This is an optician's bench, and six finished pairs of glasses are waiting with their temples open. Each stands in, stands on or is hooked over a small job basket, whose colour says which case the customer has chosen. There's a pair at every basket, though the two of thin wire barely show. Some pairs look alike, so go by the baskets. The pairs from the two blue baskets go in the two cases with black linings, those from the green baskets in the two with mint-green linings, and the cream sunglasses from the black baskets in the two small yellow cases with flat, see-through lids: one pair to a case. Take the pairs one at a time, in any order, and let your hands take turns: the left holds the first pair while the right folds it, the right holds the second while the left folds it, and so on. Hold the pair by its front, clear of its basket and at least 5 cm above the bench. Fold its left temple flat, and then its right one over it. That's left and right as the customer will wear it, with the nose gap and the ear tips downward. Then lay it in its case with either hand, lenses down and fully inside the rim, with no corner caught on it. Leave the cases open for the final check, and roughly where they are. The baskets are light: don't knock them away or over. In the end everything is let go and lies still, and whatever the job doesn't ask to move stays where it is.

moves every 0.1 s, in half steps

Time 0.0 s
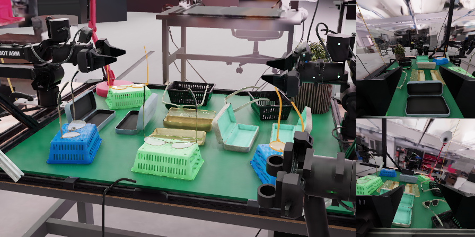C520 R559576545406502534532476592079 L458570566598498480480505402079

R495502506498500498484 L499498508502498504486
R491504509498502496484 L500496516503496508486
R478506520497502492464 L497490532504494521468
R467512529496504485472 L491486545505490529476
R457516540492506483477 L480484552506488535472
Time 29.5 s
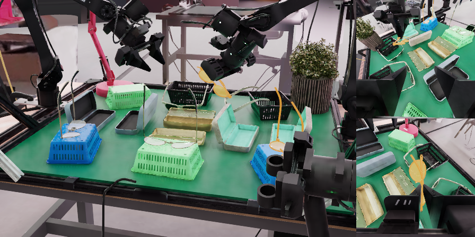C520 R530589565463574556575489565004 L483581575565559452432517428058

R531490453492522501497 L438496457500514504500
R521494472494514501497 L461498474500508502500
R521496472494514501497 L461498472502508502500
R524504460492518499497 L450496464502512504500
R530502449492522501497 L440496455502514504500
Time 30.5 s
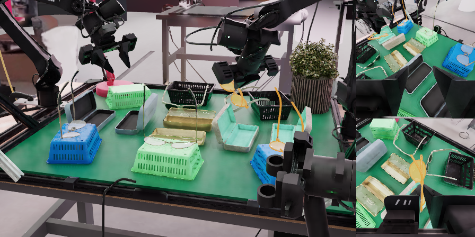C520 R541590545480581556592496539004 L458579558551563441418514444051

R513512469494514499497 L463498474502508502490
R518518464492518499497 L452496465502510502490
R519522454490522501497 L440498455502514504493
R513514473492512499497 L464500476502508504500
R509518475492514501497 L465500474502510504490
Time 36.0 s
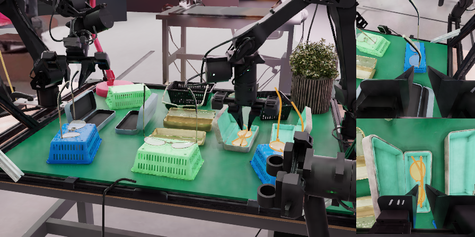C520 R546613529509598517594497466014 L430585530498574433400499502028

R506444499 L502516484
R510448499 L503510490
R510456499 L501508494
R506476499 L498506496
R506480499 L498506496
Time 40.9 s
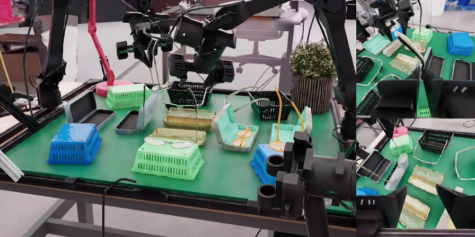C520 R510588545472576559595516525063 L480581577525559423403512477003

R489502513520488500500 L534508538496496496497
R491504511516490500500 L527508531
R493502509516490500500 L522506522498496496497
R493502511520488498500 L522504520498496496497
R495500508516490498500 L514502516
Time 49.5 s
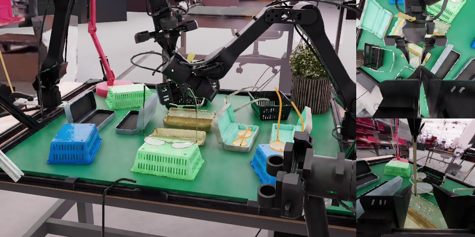C520 R502595565477528593594481529044 L496573562524595481406517470000

L495552550
L499540532
L504544523
L506560517
L507552513
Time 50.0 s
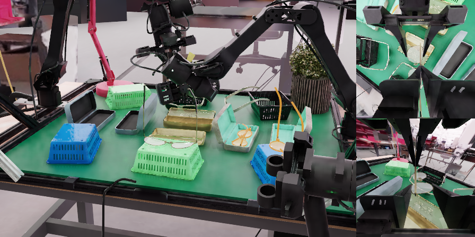C520 R502595565477528593594481529044 L496586569524595481406517470000

L507544509
L507544507
L506536505
L502518502
L498494502
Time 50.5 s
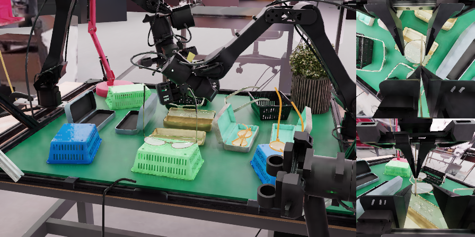C520 R502595565477528593594481529044 L497593570524595481406517471000

L494480503
L483446510498500498500
L472422517
L456418535492502497500
L447426547488504497500
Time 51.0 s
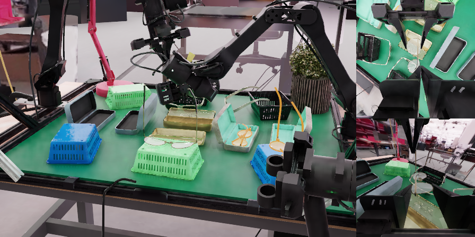C520 R502595565477528593594481529044 L491578576525594477406518470000

L452458557488504497500
L459486560490502497500
L471502549492502499500
L487508545494502499500
L501512548496502498500
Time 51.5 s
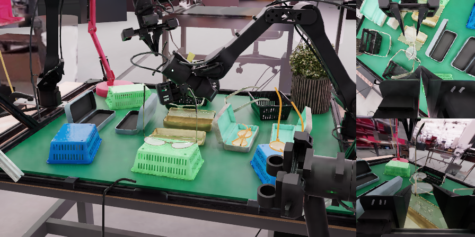C520 R502595565477528593594481529044 L483575589527592470406518470000

L516518540
L527522525
L526522497498500500500
L519520476496500500500
L520516450494502499500
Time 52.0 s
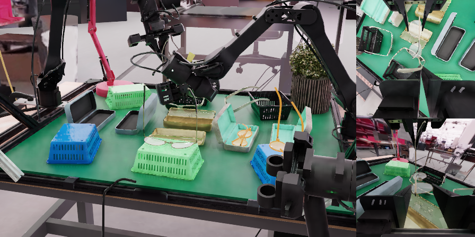C520 R502595565477528593594481529044 L488580590527591468406518471000

L523514436494502499500
L517506456
L516520462496500498500
L521534458494500497500
L516534460494502499500
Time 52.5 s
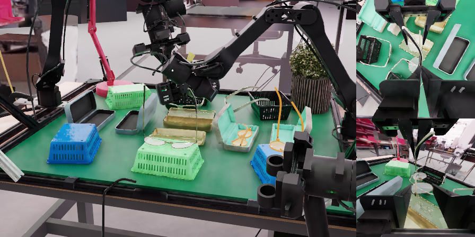C520 R502595565477528593594481529044 L493585578528589464406518471000

L515532469
L517532476498500500500
L515532473
L507518487
L507514491
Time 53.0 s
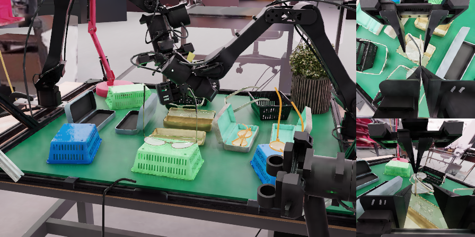C520 R502595565477528593594481529044 L496591572528588463406518471000

L507516491
L505514492
L500500498498500500518
L498492500498500500518
L500498500500500500514
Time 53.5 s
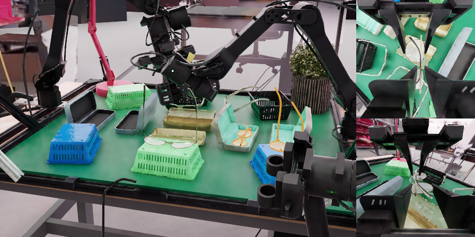C520 R502596565477528593594481529044 L497592572528588462406518471016

L502504498
L502508496
L502512498
L502510500
L502512498
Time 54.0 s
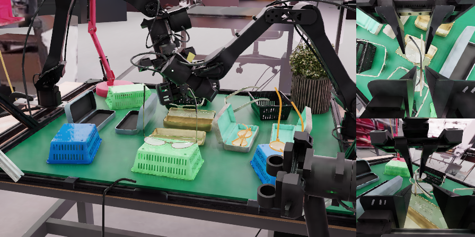C520 R502596565477528593594481529044 L497594571529588463406518471017

L502508498
L500506500500500500482
L500502500500502500483
L500502500500500500492
hold
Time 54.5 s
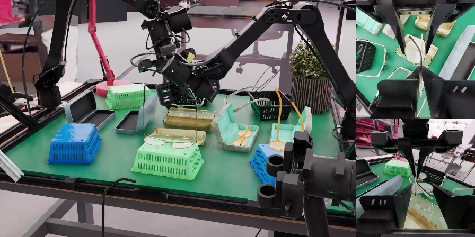C520 R502596565477528593594481529044 L498595571529588463406518471003

hold
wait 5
R500500500500500500518
R500498500500500500518
R503496486496498500516 L495502512
R509498475492498499500 L491502525
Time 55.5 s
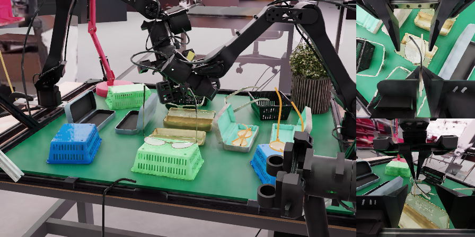C520 R503594564477529593594482529061 L497596572528588463406518470003

R523496456484496496500 L468490533500508502497
R538494446477494493500 L448476533502516504497
R533496455480494496500 L455478521502516502497
R543508491482498496500 L452488501502516504497
R561518517481500494500 L439496483502520504497
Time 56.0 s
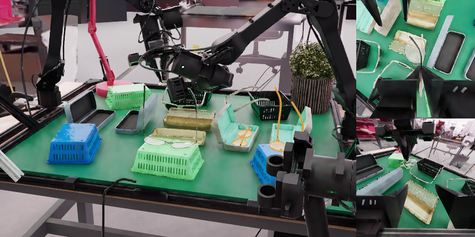C520 R512593556475544586593485535061 L486592577521589460403515482003

R564522523479500494500 L434498479502522504497
R558524526479500494492 L437502473502522504497
R555522530479502494492 L437506469502520502497
R553520530481502492494 L441508469504518502497
R549524531479504492486 L445514466504518502497
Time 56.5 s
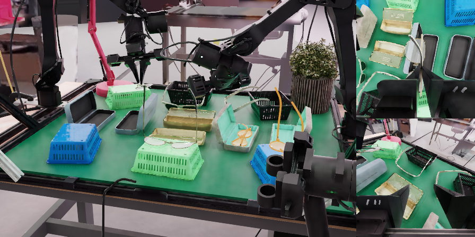C520 R526598563479560577593487535050 L470594570511591459401512500003

R548526535477506491487 L448520458506518503497
R537522526483504492493 L463514468504512500497
R530520519481506492490 L479522470506512499497
R526520517479508490491 L487530468506512499497
R523516515483506492494 L491526473504510498497
